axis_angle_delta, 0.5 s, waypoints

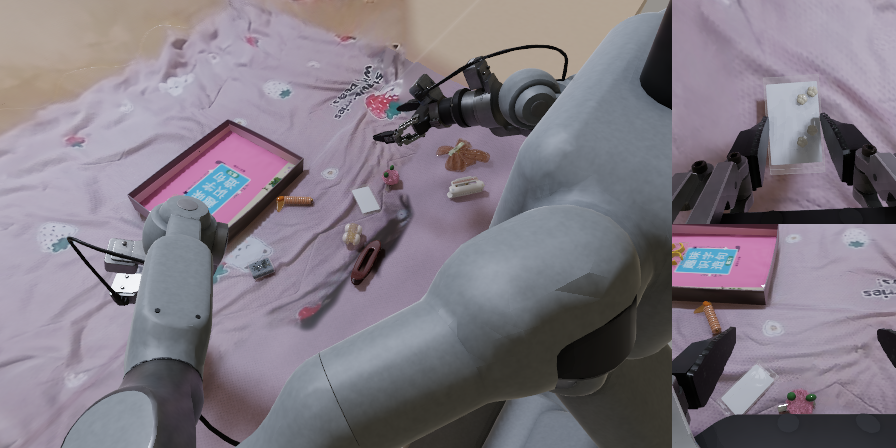R 422 -219 163, 82 9 -57, 12 -99 1, 100. L 504 347 43, 26 21 -94, 61 -79 -1, 38. Camera 18 476 858, 37 -49 -79, -79 -61 0

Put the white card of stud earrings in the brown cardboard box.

left position: 5.8 -12.0 4.3; rotation: -0.02 -0.03 -1.00 27.9; gripper: 2.8
